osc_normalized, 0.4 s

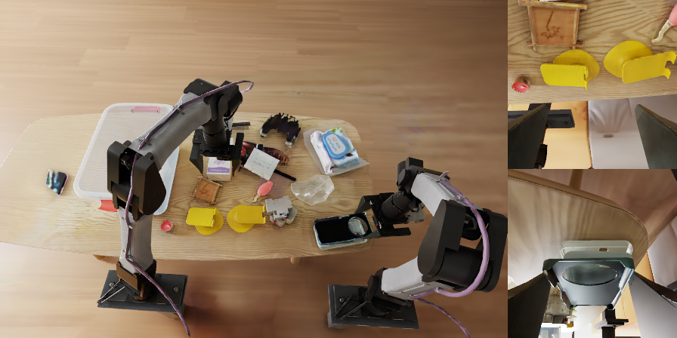R 211 -305 41, -3 16 -99, -98 -21 0, 77. L 303 133 159, -2 -2 -100, -3 -100 2, 87. Camera -137 3 865, 54 3 -84, 6 -100 0

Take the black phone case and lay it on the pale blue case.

[-0.001, -0.001, 0.001, -0.001, -0.003, 0.011, -0.51, -0.088, 0.035, -0.070, 0.003, 0.015, -0.462, -1.00]
